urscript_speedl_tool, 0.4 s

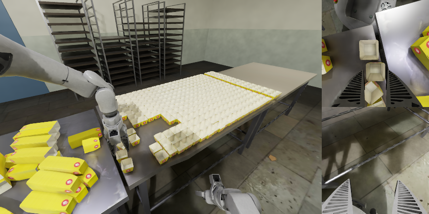R 263 855 378, 0 88 48, 100 1 -2, 119. L -219 560 453, 0 100 0, -94 0 -33, 61. Base. Camera 631, -1 54 84, 100 2 0

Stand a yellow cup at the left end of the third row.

speedl(in_tool([0.000, 0.000, 0.000, 0.00, 0.00, 0.00]), a=5) # right
rq_move(2) # right
speedl(in_tool([0.000, 0.005, 0.034, 0.00, 0.00, 0.00]), a=5) # left
rq_move(121) # left
set_base([0.000, 0.000, 0.000])
